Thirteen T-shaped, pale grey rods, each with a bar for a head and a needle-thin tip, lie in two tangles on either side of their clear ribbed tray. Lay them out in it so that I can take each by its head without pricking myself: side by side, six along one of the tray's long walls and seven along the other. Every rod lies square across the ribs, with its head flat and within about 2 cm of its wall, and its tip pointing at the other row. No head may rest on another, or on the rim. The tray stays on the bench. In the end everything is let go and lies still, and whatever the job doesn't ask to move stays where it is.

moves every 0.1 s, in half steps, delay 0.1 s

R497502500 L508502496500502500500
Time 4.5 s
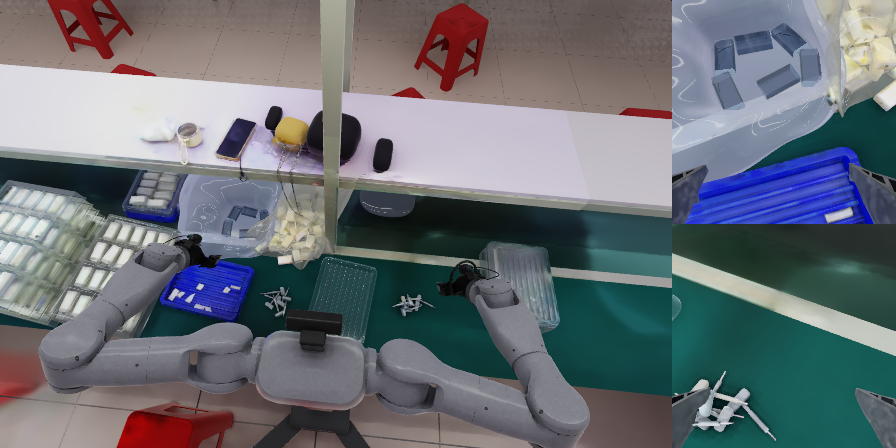C562 R596787352484584552596502528082e603696250 L396786378524582552588504454083e370692278

R494504501500498500500 L518502493500506500500
R480510502500490500500 L552510479500520500500
R466518504500484500500 L581516467500530500500
R456524504499476502500 L606520455489546504500
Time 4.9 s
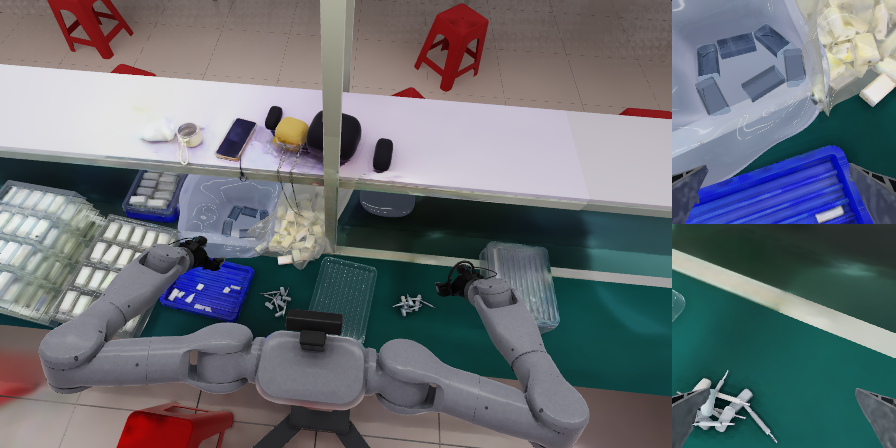C562 R594788353482584552595501532082e604697251 L402787375528582550584505446083e370693279

R451526505499472502500 L618522450481556511500
R453526509496470499500 L621518455477560523500
R451526508491468495500 L625520453474564530500
R451526508473470482500 L630516459479562534500
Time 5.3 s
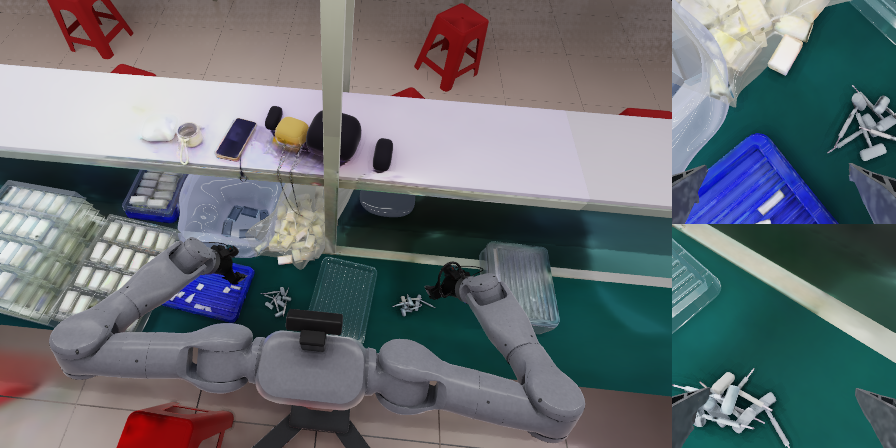C562 R584793353473585544586501551082e606702257 L423792364529593523555504416083e369702287

R449526506458470470500 L630516459482564529500
R458508515477482484500 L596506478491542515500e530536599
R472496519 L555496495497514510500e521454574
R486508505481492482500 L548500487498518526500e553354627
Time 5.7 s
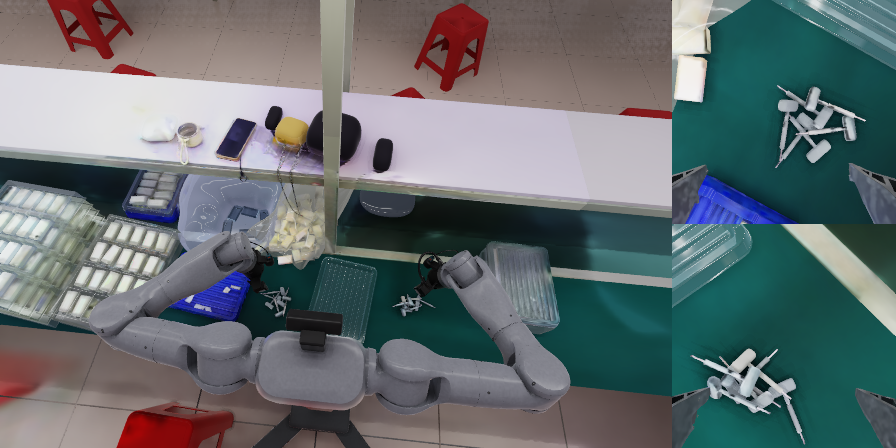C562 R577797354480595523577501563082e608712268 L442796357520598504525499403083e373720305

R472514504476488482500 L568506474494530541500e618302680
R462506519483484487500 L540506478497526543500e614310657
R488502509483494482500e491412587 L486504492501516544500e598320612
R501492511486498476500e482380598 L454502507507508543500e585350573
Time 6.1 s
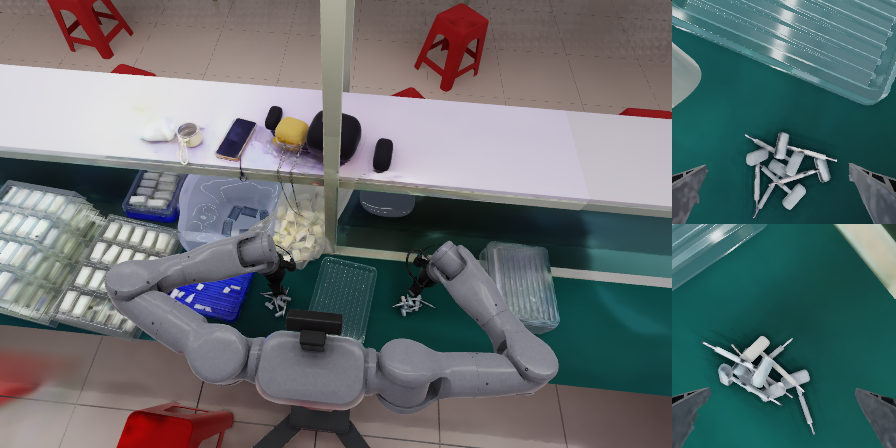C562 R573801353487599508573504569082e607716277 L458797352517598498513495401083e381708322

R512484514485498471500e472364608 L460498512507504533500e568396546
R533480510488502470500e475376584 L488496506503506515500
R553474510492504471500e479396557
R555474510498504476500e486428527
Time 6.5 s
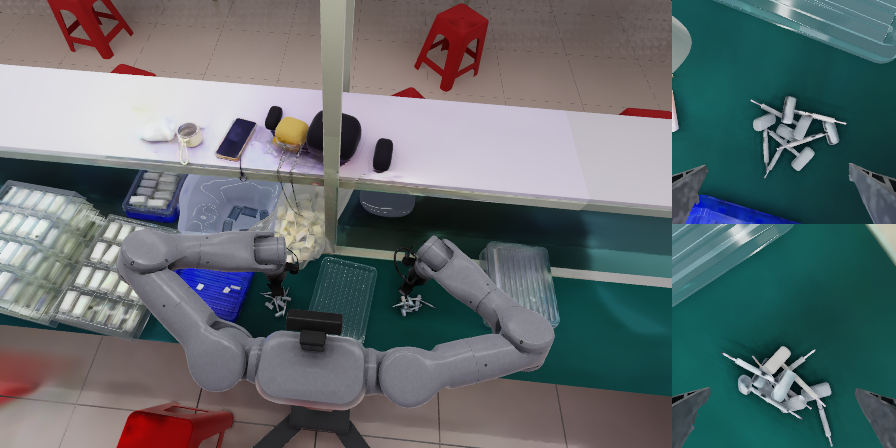C562 R568803352492600499571506570082e605707289 L453797353500600500510500400083e392691331

R531478516504500488500
R504492505
hold
hold
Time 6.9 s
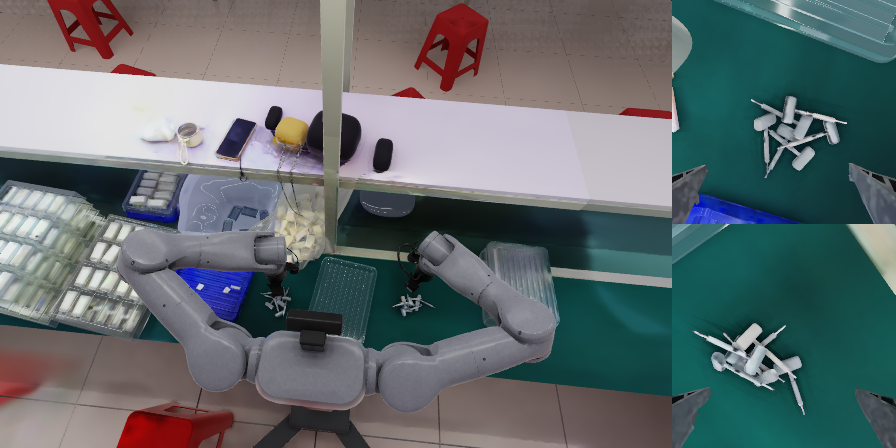C562 R573799354500600500572500569082e604700291 L453797353500600500509500400083e392691331

hold
hold
R498502499500496500460 L500504500500510500460
R497504498500492500460 L501508498500522500460
R492512491500468500460 L502520494500558500460
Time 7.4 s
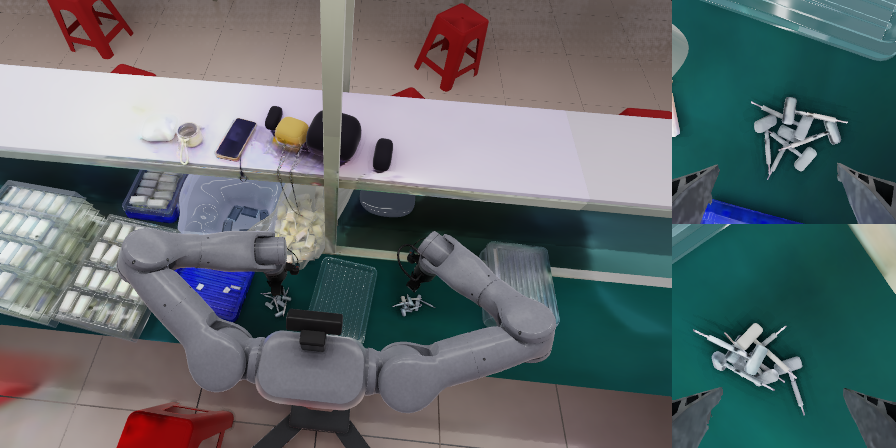C562 R573800354500600500571500570059e604699292 L454798353500600500504500400059e394689332

R487518485500448500464e484464523 L505532491500592500467e563448526
R482524478498432499477e481460531 L498538486499604504479e571454530
R483524477500420497491 L497538488499608504492
R478528473498418499500 L500540487499608502500
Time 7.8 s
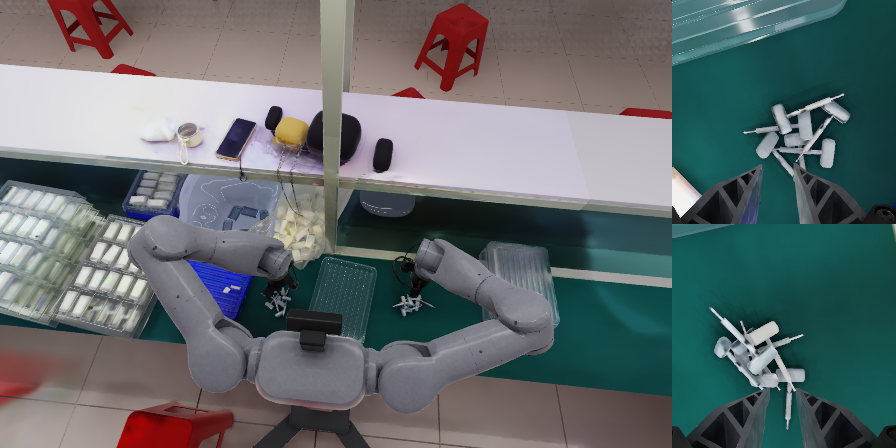C562 R570804351500600501537499593014e601694296 L455804351501600500441501420018e405682337

R478532470498420499500 L500540487500608503500
R481528472498430499500 L501540486500604503500
R484524475497438498500 L502538484498602503500
R491516483498462499500 L499528489498568503500e525512514
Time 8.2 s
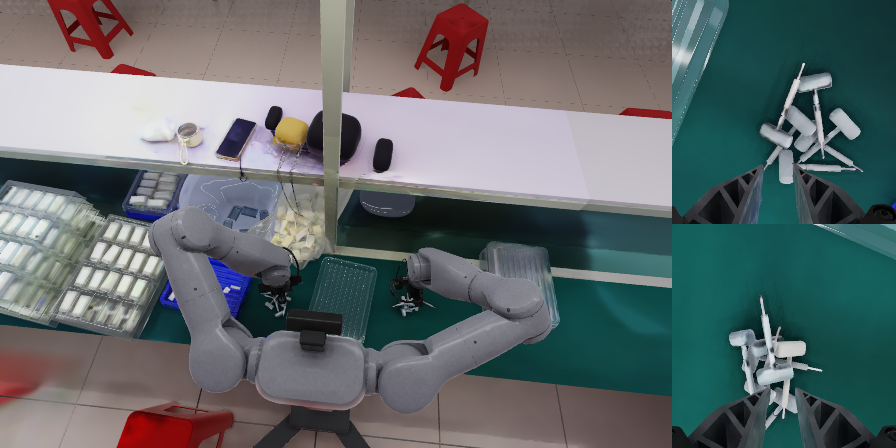C562 R566810346500600501483499598014e598691300 L456812350501600501401501488017e416680341

R496508489498482499500 L499516492499534502500e507512508
R499504494498492499500 L502508494498514499500
L502502497
hold
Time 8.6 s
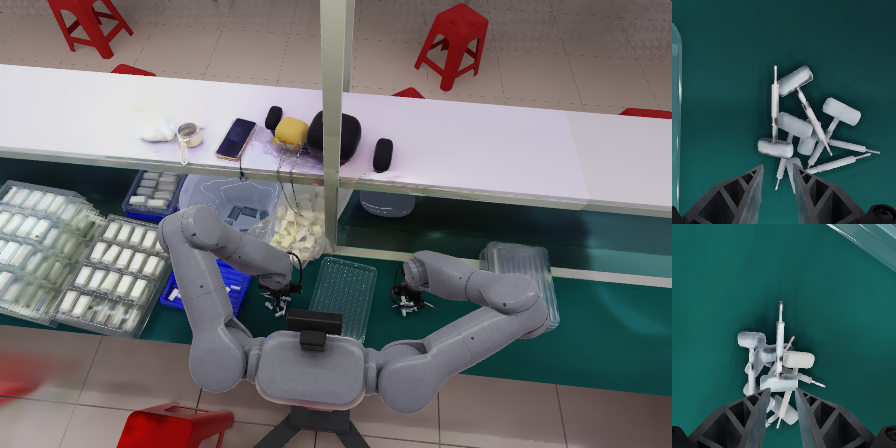C562 R565811345500600500470500595014e597690303 L456814349500600500401500513017e419681343

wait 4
R494508498 L501508493
R488514496 L500516487
R473524489500504500500 L500530470
R461534482499506502500 L499538456
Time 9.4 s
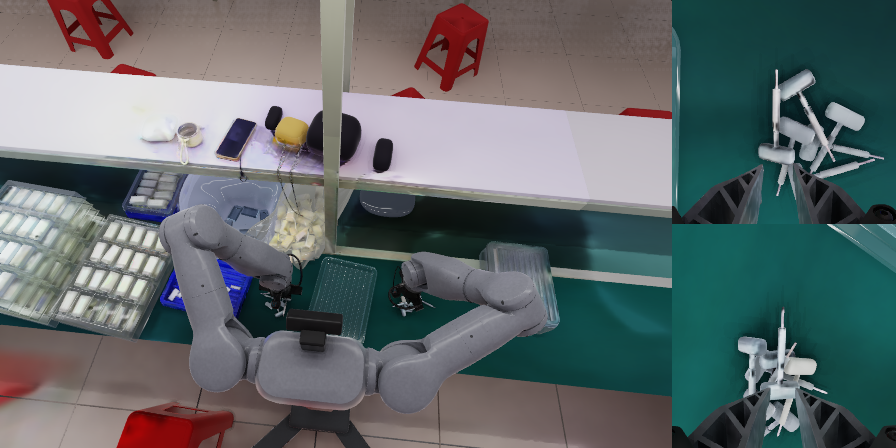C562 R563813344501600500470500595014e596691304 L456817348500600501401500512017e420683344

R466540481 L497544458
R479544488 L498546473
R492540494 L499544489
R498536496 L498540496
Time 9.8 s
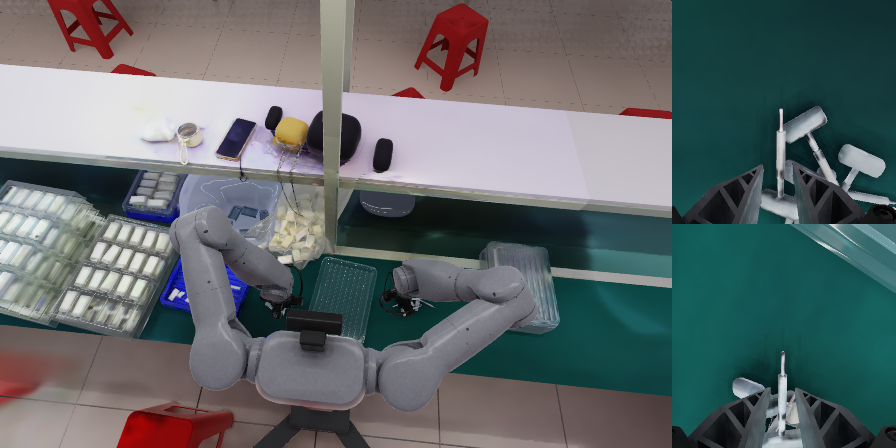C562 R558821342500600500471500596014e594696309 L456825341500600500401500513017e422690348

R500524497 L498528499
R498516499 L498518499
R499506502 L498508499
hold
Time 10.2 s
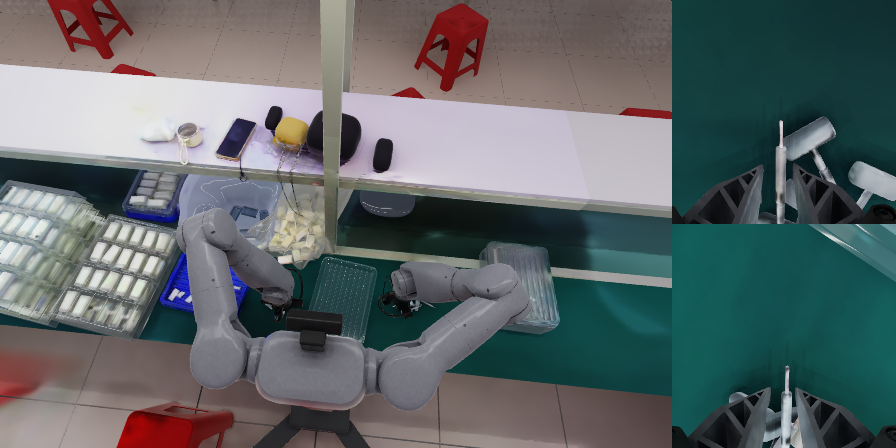C562 R558825341500600499471501596014e594699312 L456830341500600499401500513017e424695349

hold
hold
R499500502500502500486 L500500500500500500484
R500500500500502500486 L500500500500500500484
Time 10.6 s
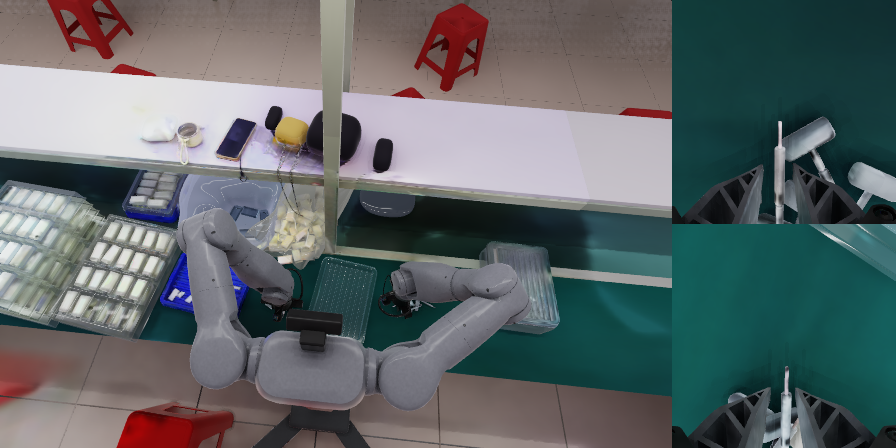C562 R557825341500600499472501596009e593699312 L456830341500600500401500513011e424695349

L500500500500500500495
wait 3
R500498500
R500496500
R500480500 L500498500
R498464499
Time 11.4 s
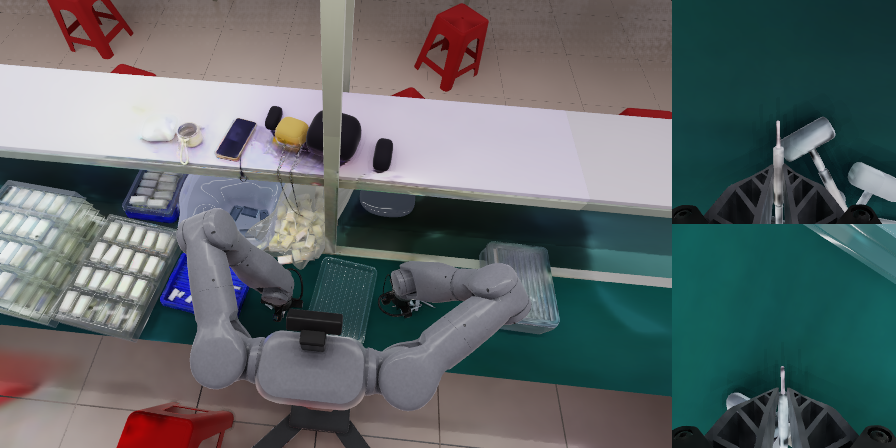C562 R557825341500600499472501596004e593698312 L456830341500600500401500513005e424695349

R469464491502510497496 L500490500
R442470480504518495496 L500482500
R398482462502524497496 L500474500
R371494451501530496496 L500470500
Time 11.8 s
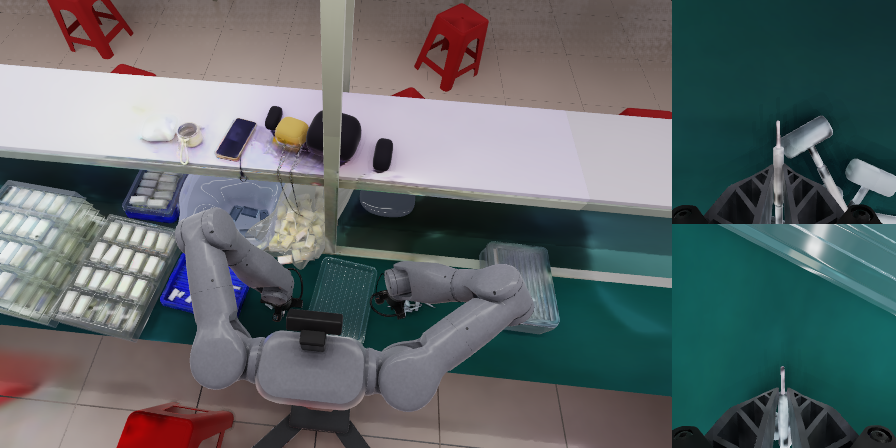C562 R550818339503600501484499599004e593698312 L456828341500600500401500513005e423693349

R357506440496532495496 L502468501
R355512436496532495496 L500468503
R358522435495530496496 L500472503
R361524441499532489496e356548604 L502476501
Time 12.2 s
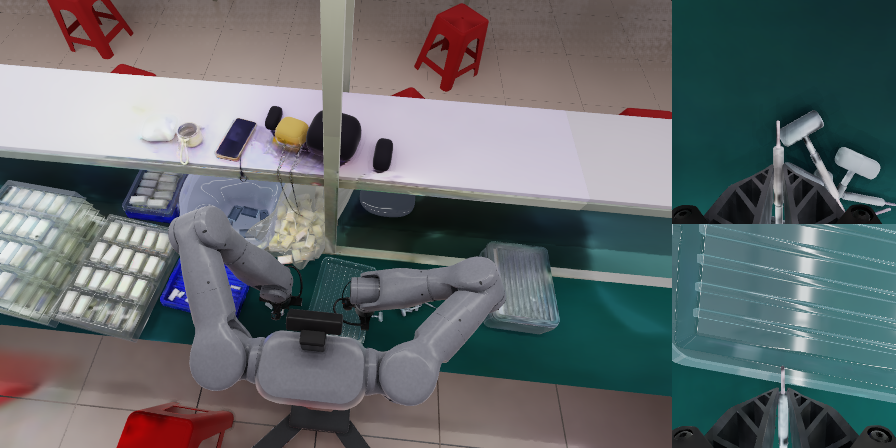C562 R525819330506600499508500600004e585710323 L456822341500600500401500513005e422688347

R385522449499528489496e364538587 L502486501
R407522453497520490496e378524570 L502492501
R445514470499508492496e417512542
R477504490
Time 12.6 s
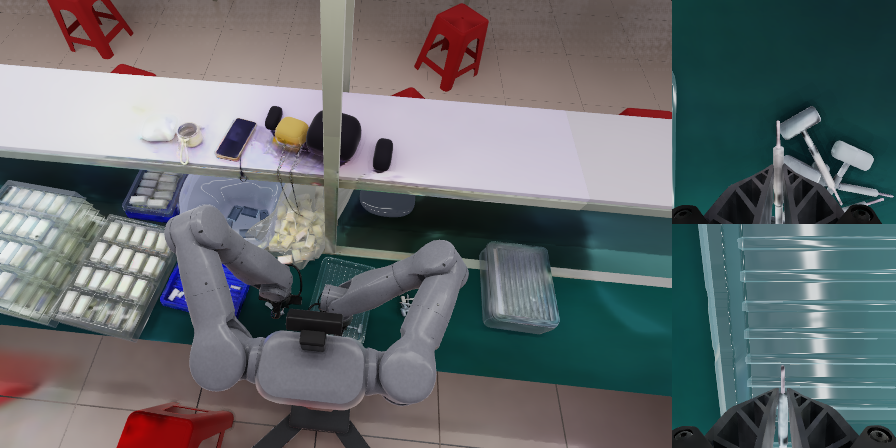C562 R509822323511599497524500597004e567714335 L456820341500600500401500513005e421686346

hold
hold
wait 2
R500510500
R502520501
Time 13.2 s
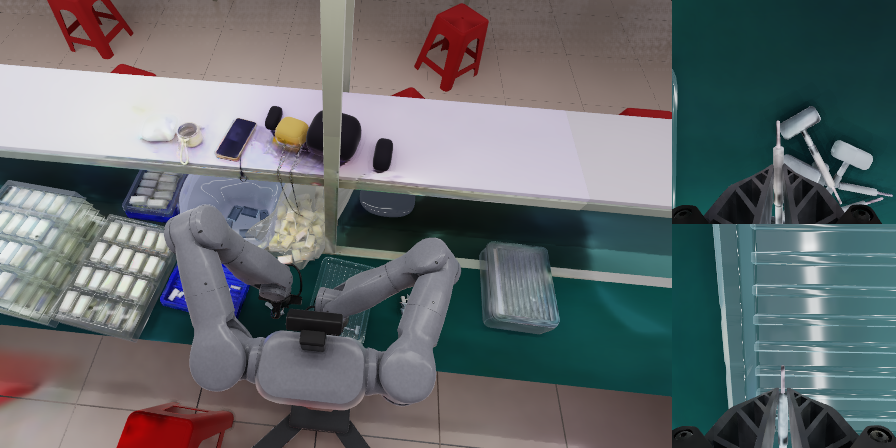C562 R507823322512599498523500597004e563714337 L456820341500600500401500513005e421686346

R504526498e474490510
R504526495e466482514
R505522504
R502520504
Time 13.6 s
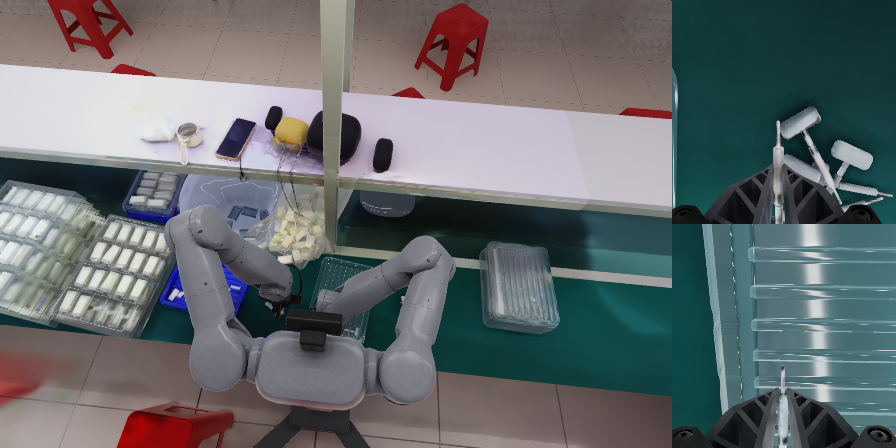C562 R507827322511599497523500597004e559713338 L456820341500600500401500513005e421686346

R501516498e473484509
R501510498e466474511
R504502505
R502500504
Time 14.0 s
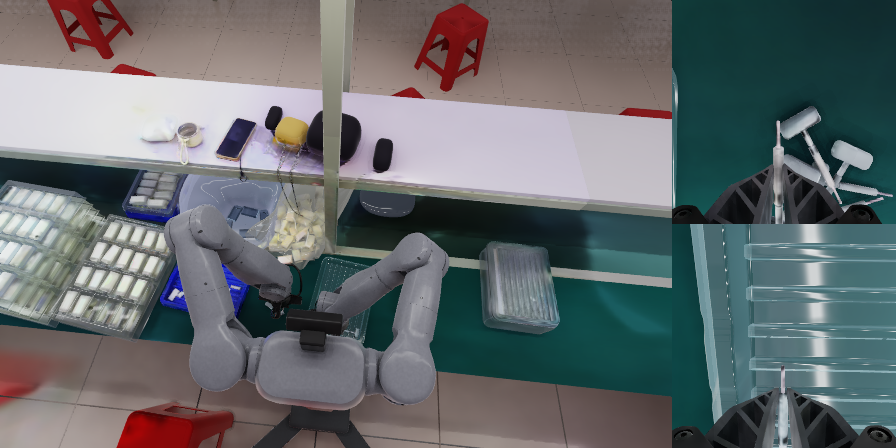C562 R507830322511599497523500597004e555712340 L456820341500600500401500513005e421686346

hold
hold
R500500500500500500514 L503500500501498498497
R500498500500500500510 L506498499501494498497
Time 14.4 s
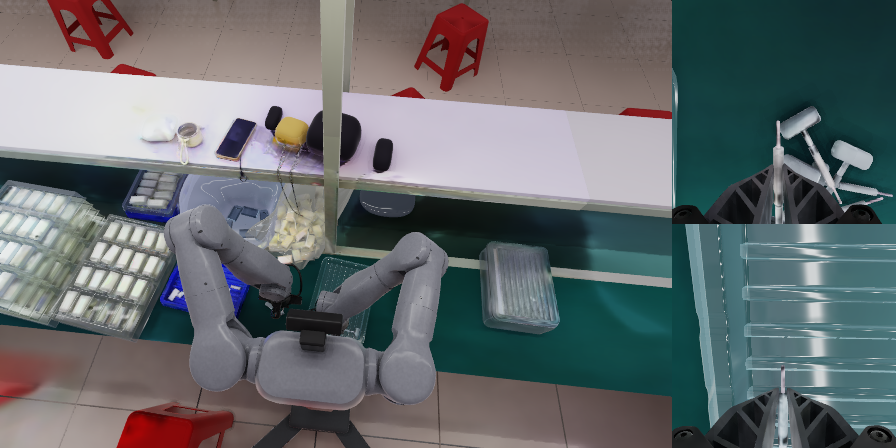C562 R507830322511599498523500597006e554711340 L456820341500600500401500513005e420686346

R500482500500500500506 L521494493501478496497
R499466502e489452501 L534492489501464493497
R520458510500494503500e505434494 L550494481500448490497
R547458518503488502500 L563496478501436488497
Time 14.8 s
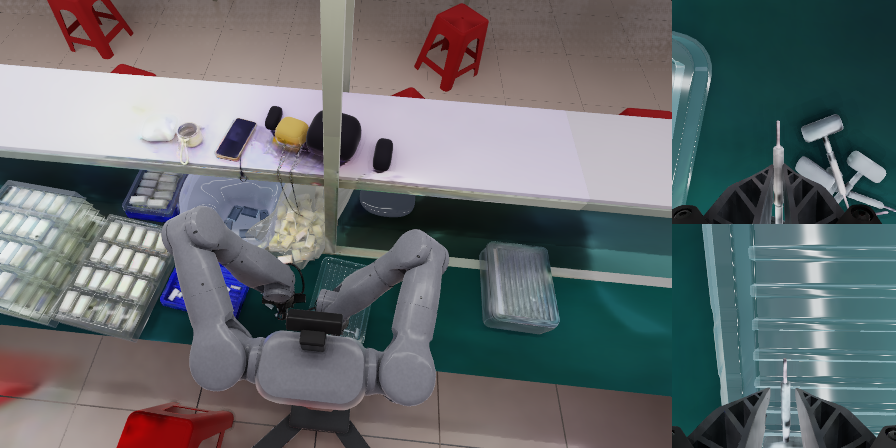C562 R508826322511599497522501597014e555706339 L461818340503600501400503492005e418688346

R594468530502482504500 L569500473503434487497
R626476537501474506500 L568502472505434486497
R648478541502474504500e581418439 L567506469507432488497
R648476541502474504500e563418435 L569510467506432489497
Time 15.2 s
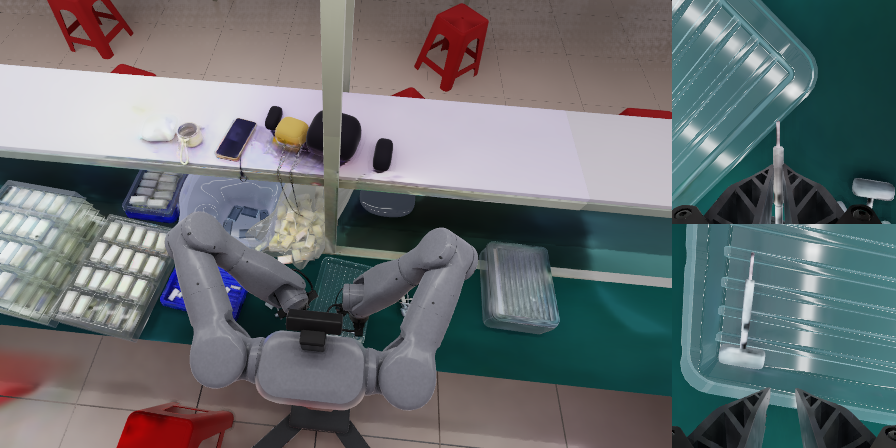C562 R527821327507600499503501600014e567693332 L474818337509599510418513445005e416700348

R649476542502474504500 L569514467506434489497
R649478542501474506500 L569518467507434491497
R644478543502474504500 L556518480511440496497e614524525
R638478541502476504500 L549520485514440501497e602548516
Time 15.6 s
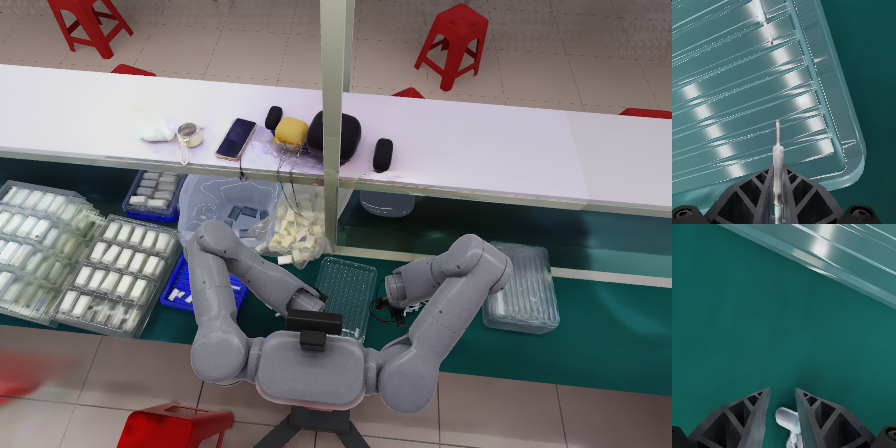C562 R555817334501600499480501598014e576679321 L486820331511598516448520417005e421714350

R595486528502484501500 L534518489512454504497e584540509
R557492519503494500500e520498480 L521514489508470503497e566522506
R518496506e515502487 L512508491503488502497e539508502
R508500503 L503504500
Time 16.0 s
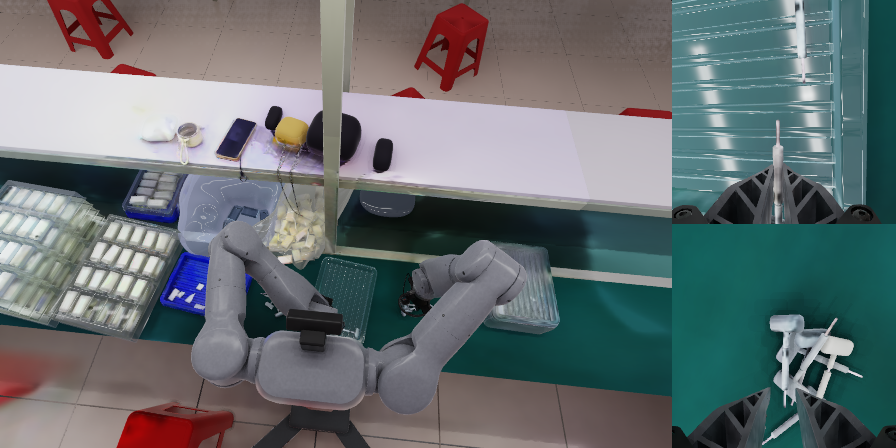C562 R572814339500600500470500595014e580676316 L492822329506597524470524408005e434718352

hold
hold
hold
R497514500 L499508502
R496528499 L499516502
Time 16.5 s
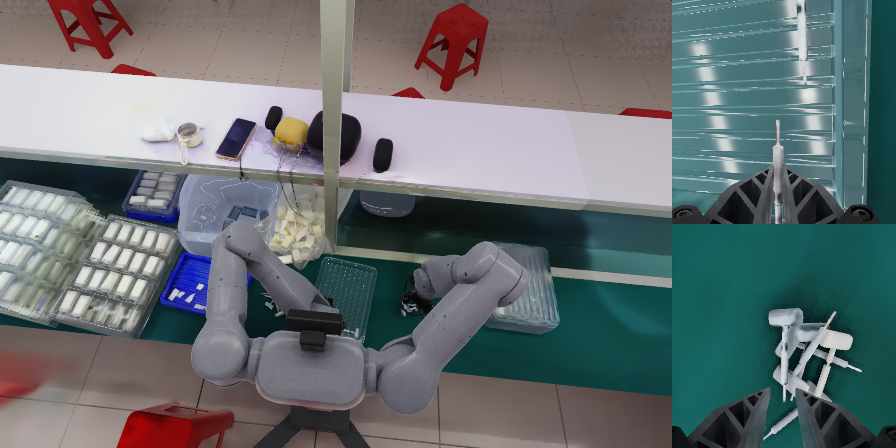C562 R572815339500600500470500595014e580677316 L492823329506597524471525408005e436718352

R489538494 L498520499500502500497e533484503
R483540492 L498522496e546474503
R486540492 L498518503
R492538494 L498518503503502502497
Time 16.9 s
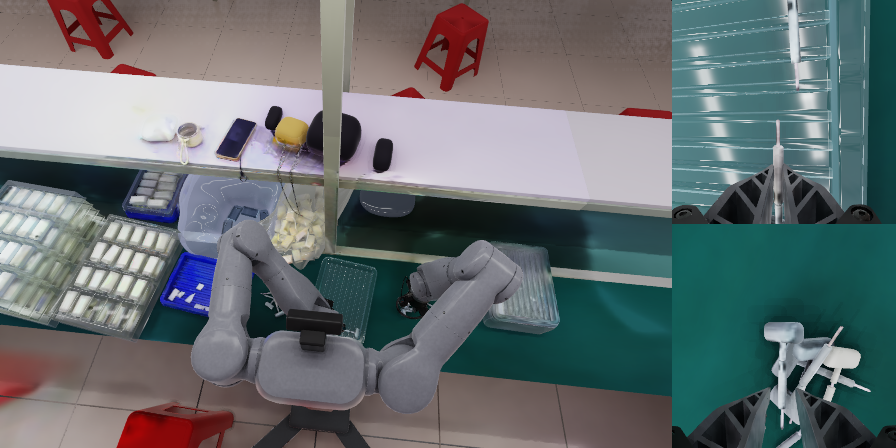C562 R570821339500600501470499595014e581682319 L492826329506597524470525408005e441716352

R495532496 L499516502e537484498
R497528498 L500516500e541476499
R498520499 L498508506
R500512497 L498506503
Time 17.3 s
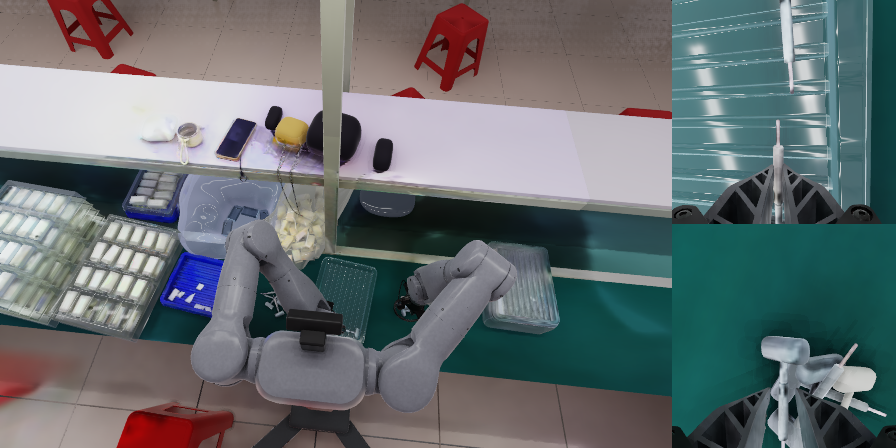C562 R569827338500600500470500595014e581687322 L492830328506597524469525408005e447714352

R500506500 Le516488499
Le514486498
L499498504
hold
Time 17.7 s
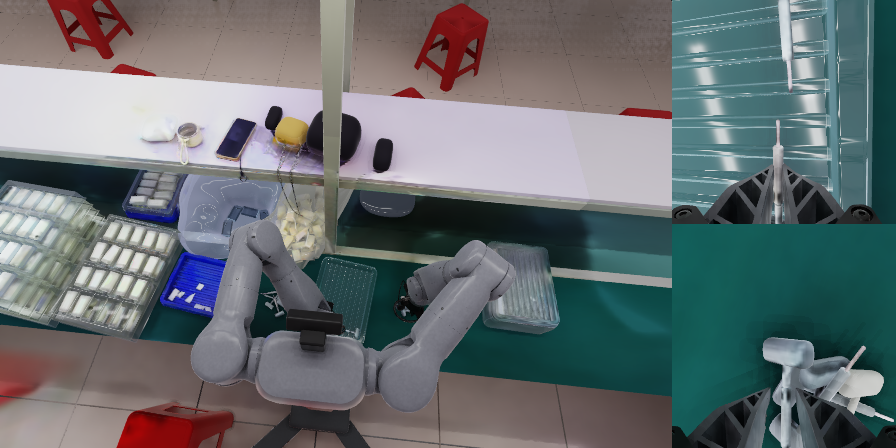C562 R570828338500600500470500595014e581689322 L492830328506597525469525408005e449713352

hold
hold
R500500500498500499486 L500500500500500500514
R500500500498500499486 L500500500500500500510
L500500500500500500506
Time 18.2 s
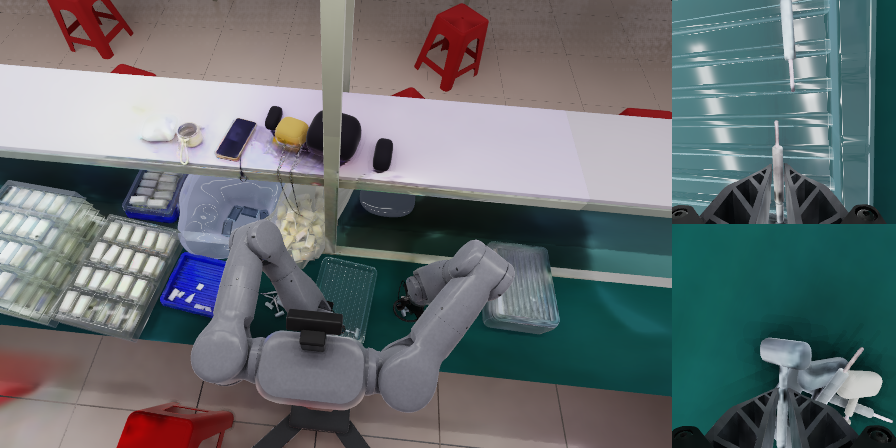C562 R569829338500600500470500595004e581689322 L492830329506597525469525408011e449713352

hold
hold
hold
L500494500
R500498500 L500488500
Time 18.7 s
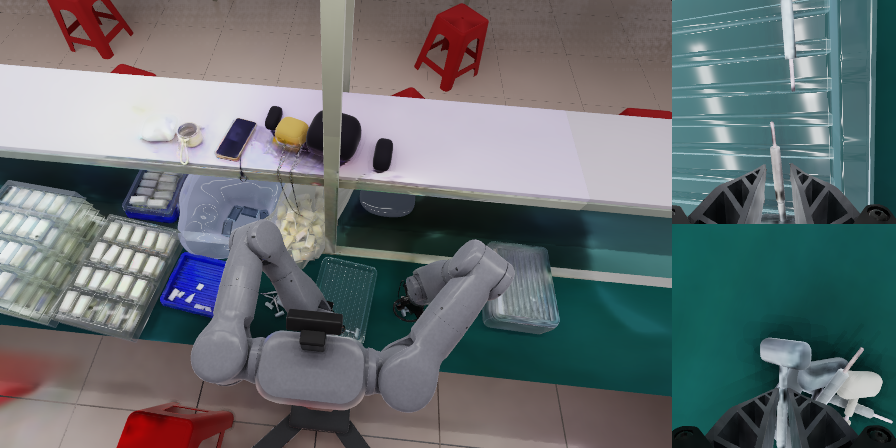C562 R569829338500600500470500595004e580688322 L492830329506597525469525408014e449712352

R500488500 L501476496
R500476500 L501466496e510458497
R499464502 L502462497e512450497
R499458502 L503460500
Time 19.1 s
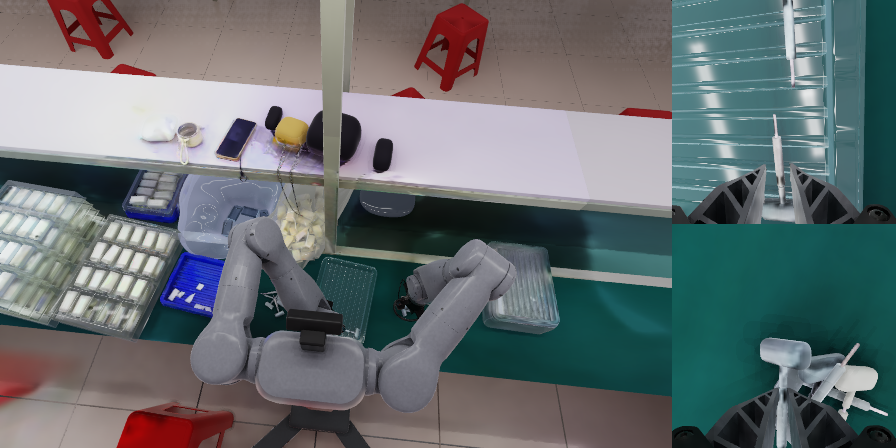C562 R569826338501600499470501595004e580686321 L492825328505597524470525408014e449708352

R500460503 L502464497
R500464503 L501468498
R500480503 L500482500e504474495
R499492502 L500492500e508484496
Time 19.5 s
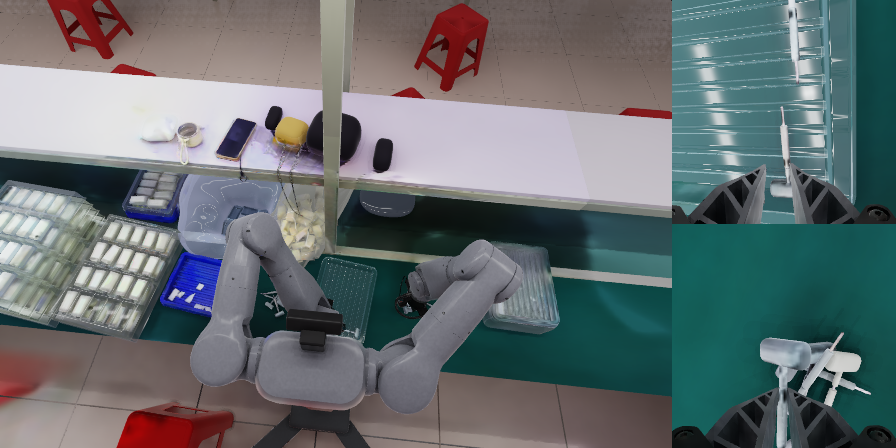C562 R570819338501600500470501595004e580680318 L492819328506597525469525408014e450701351

hold
hold
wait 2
R494498501499490502497 L497500500498502499500
R488496499497482500497 L493500502497504500500
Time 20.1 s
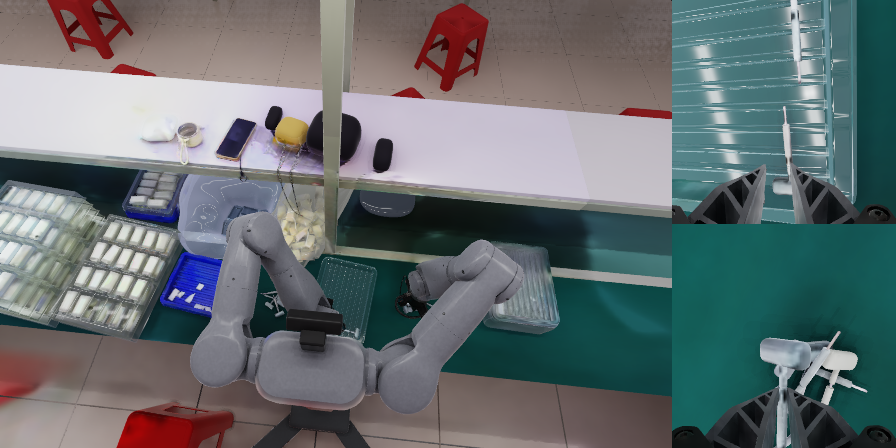C562 R569818338500600499469501595004e579679318 L492818327506597525469525408014e450699351

R470494500491450495497 L477500510496512502500
R447492500485422493497 L463498515496522502500e479460494
R434496500483406489497 L438498525494532505500e467442490
R431498497483400487497 L425498531491540505500
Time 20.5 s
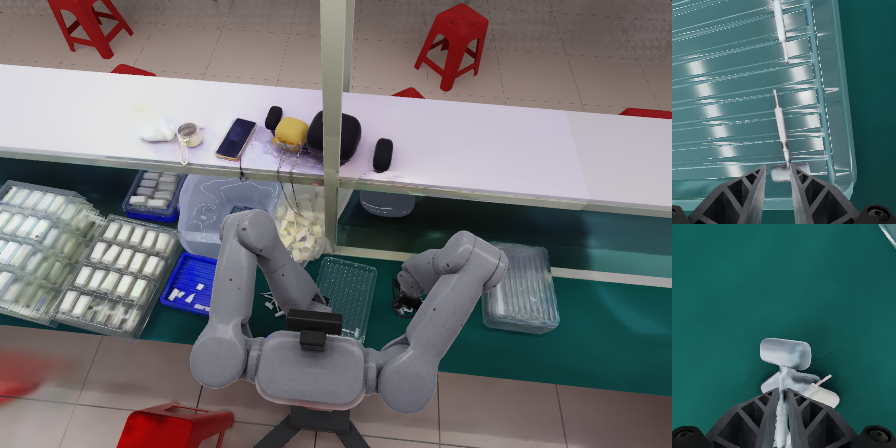C562 R562817338505600493433508574004e570678324 L487818329508598520457521412014e447694350

R430500496485396483497e396504546 L415496538491542508500
R430502496490396480497e393508536 L412496538491544508500
R426506494493398479497 L411496540493544509500
R426506494496398479497 L408496540493544512500
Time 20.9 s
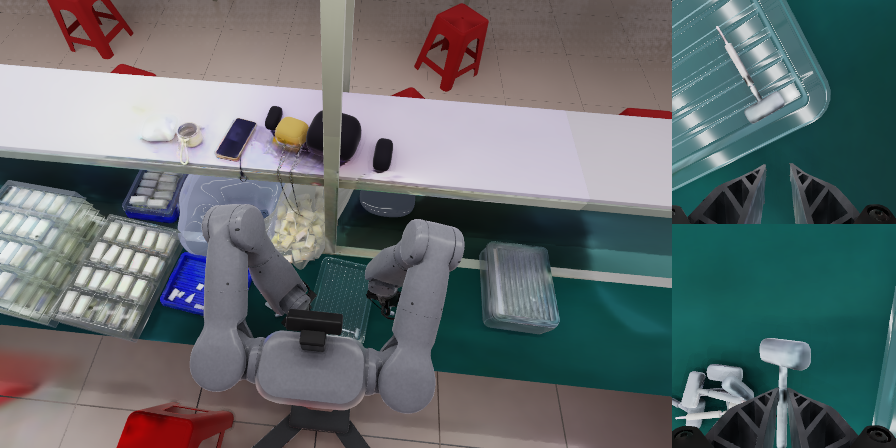C562 R549816339524597495403524509004e548678333 L471818334509599508429513430014e443682346

R428508495500396477497 L413496541495544514500e495468484
R426510494502396478497 L414496539496542512500e493478489
R426514491506396479497e408540502 L433498531495532509500
R428514492510396480497e425550502 L445498525497526510500
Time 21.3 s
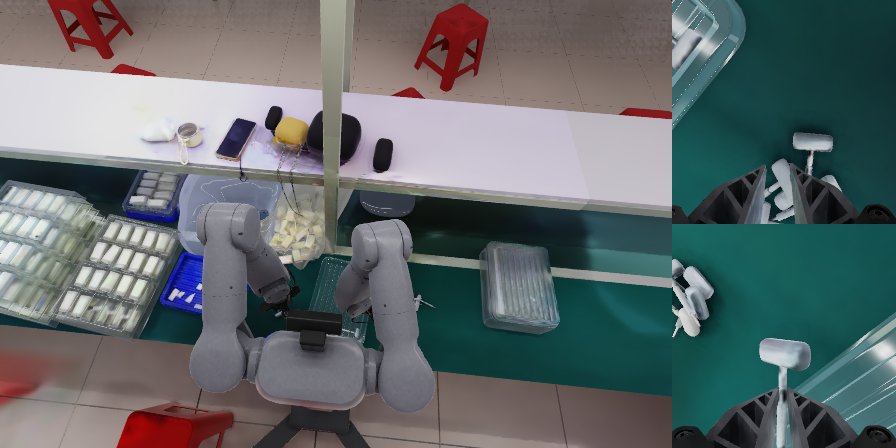C562 R535817340534592521428540443004e523682334 L455817340504600501411504455014e442675343

R429520483510406487497 L468498515499516507500
R434522484510410490497 L483498509500508503500
R460516487507440491497e464546500 L492500504
R480514487504470495497e503534510 L496500505
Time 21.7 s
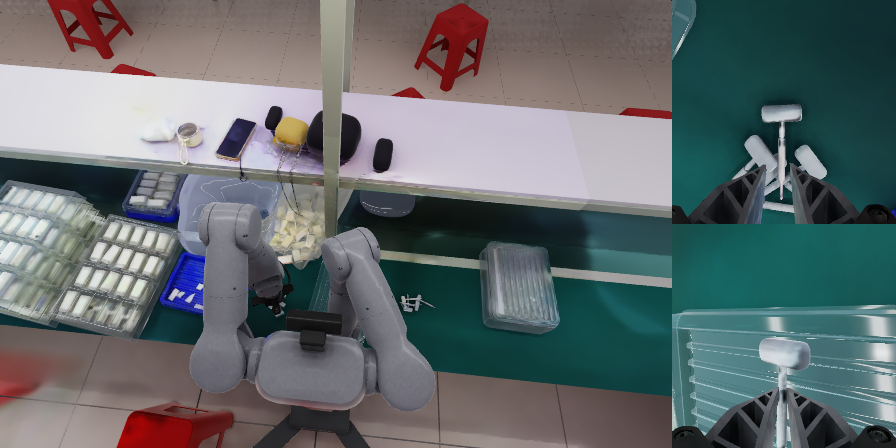C562 R521820340520585548481552416004e509691334 L449817343500600500406500465014e444674343

R493508492500490500497
R499504494
hold
hold
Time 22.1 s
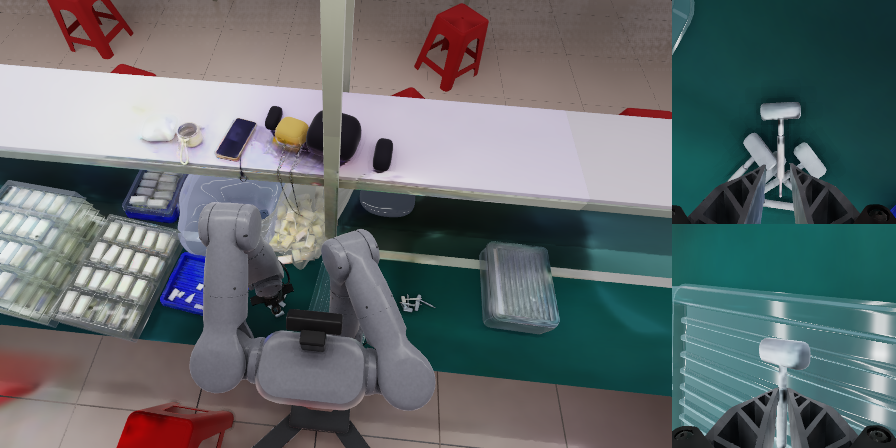C562 R519821339516585551490553416004e509695335 L449817343500600500406500465014e444674343

hold
hold
R498508499 L500514497
R500516500 L501528496
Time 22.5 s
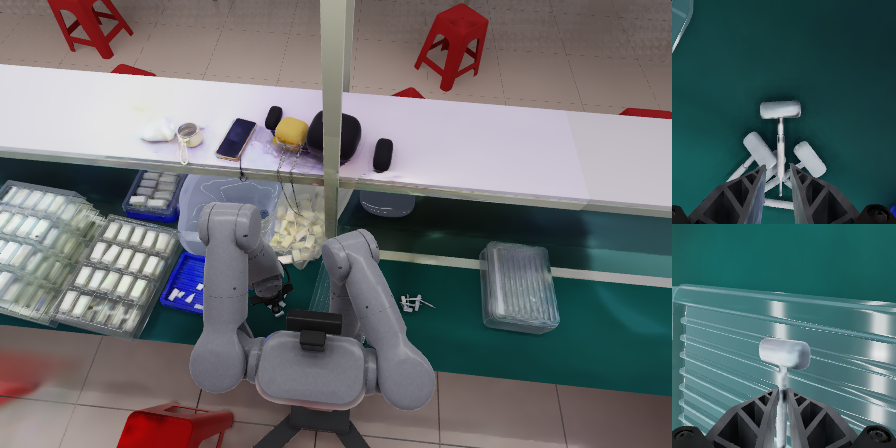C562 R519822338516585551489552416004e509696335 L449818343500600500406500465014e444675343

R500520497e537532521 L503536487
R499522494e549538525 L505540484
R502524491 L505540484
R501522496 L504538488
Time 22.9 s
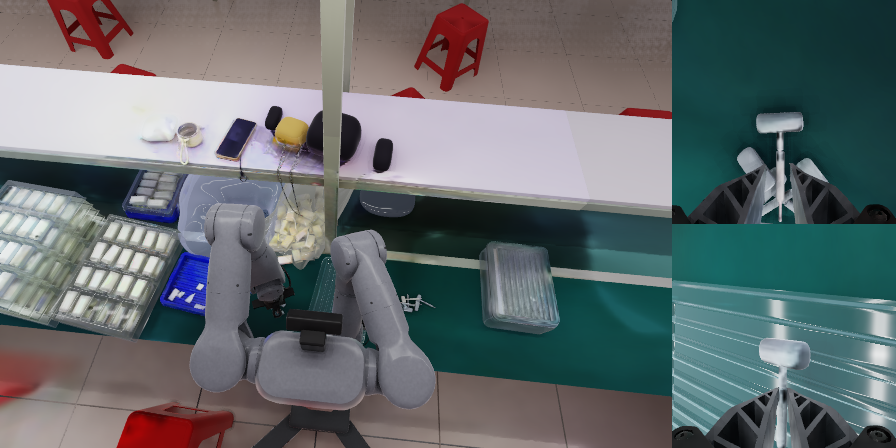C562 R519825338516585551490553416004e515701338 L449824342500600500406500465014e444681346

R500518500e542530515 L502532494
R500516500e555532517 L501526496
R504514495 L500518497
R501508496 L500512497
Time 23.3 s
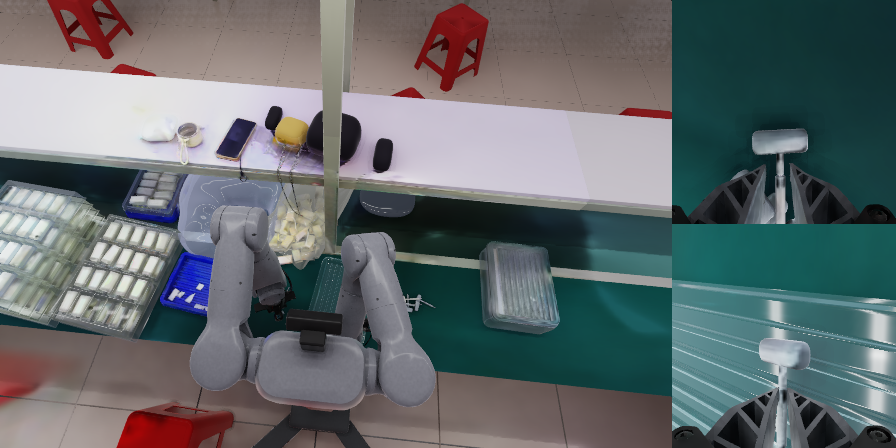C562 R519829338516585551490552415004e521706340 L450830341500600500406500465014e445687348

Re528512506 L500506500
Re526510505
hold
hold
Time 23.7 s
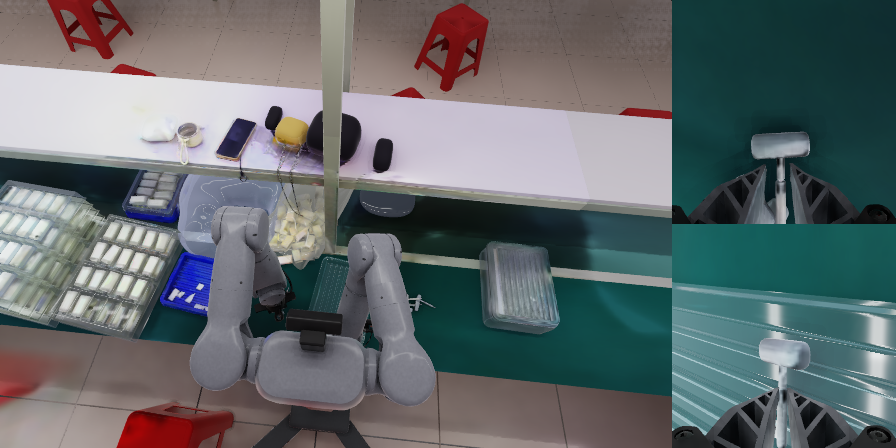C562 R519829338517585550490552415004e524708341 L450831341500600500406500465014e445688349

hold
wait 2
L500502500500500500487
L500502500500500500487
hold
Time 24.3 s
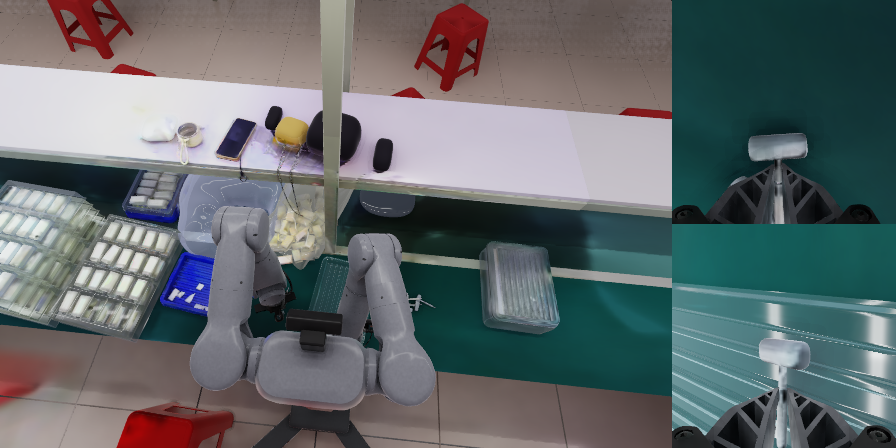C562 R519829338516585550489552415004e524708341 L450831341500600500406500466004e445688349

hold
L500492500
L500482500
L500466500
L501456498
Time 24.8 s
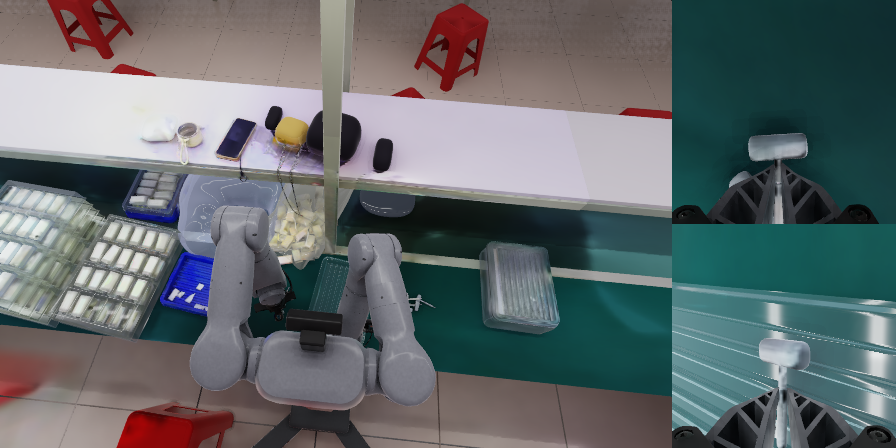C562 R519829338516585550489552415004e524708341 L450829341500600500406500466003e445686348

L500456500
L503460500
L501476498
L503492500
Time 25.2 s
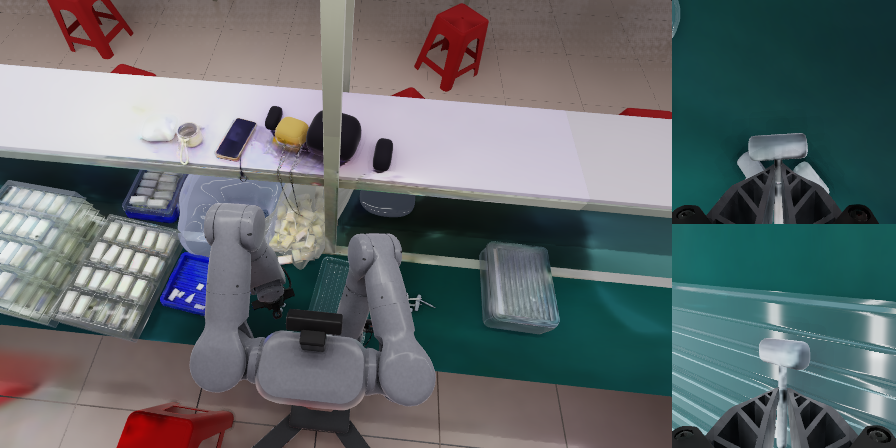C562 R519829338516585550489552415004e525708341 L450822341500600500406500466003e445679345

hold
hold
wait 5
R500500500499500502514
R500498500499500502510
